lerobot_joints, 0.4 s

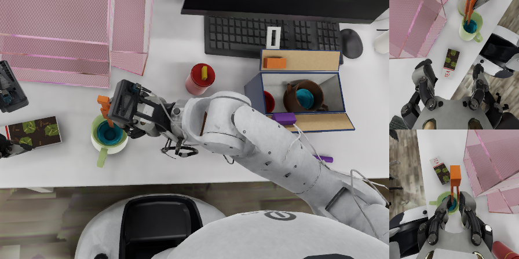R joints -55 -77 31 -100 -58 -12 48, 338 181 146, 22 81 -54, 96 -26 -1, 18. L joints 25 14 -7 -118 29 -40 -18, 299 351 193, 29 -50 -82, -87 -50 0, 88. Camera 151 189 851, 20 -24 -95, -4 -97 24
{"right_j1.pos": -55.4, "right_j2.pos": -77.4, "right_j3.pos": 30.9, "right_j4.pos": -100.0, "right_j5.pos": -58.0, "right_j6.pos": -12.2, "right_j7.pos": 47.8, "right_grip.pos": 15, "left_j1.pos": 25.0, "left_j2.pos": 14.2, "left_j3.pos": -7.0, "left_j4.pos": -118.0, "left_j5.pos": 29.5, "left_j6.pos": -39.9, "left_j7.pos": -18.0, "left_grip.pos": 73}

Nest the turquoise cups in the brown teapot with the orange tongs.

{"right_j1.pos": -55.5, "right_j2.pos": -77.4, "right_j3.pos": 30.8, "right_j4.pos": -100.1, "right_j5.pos": -58.4, "right_j6.pos": -12.1, "right_j7.pos": 47.7, "right_grip.pos": 0, "left_j1.pos": 25.0, "left_j2.pos": 14.2, "left_j3.pos": -7.0, "left_j4.pos": -118.0, "left_j5.pos": 29.5, "left_j6.pos": -39.9, "left_j7.pos": -18.0, "left_grip.pos": 73}
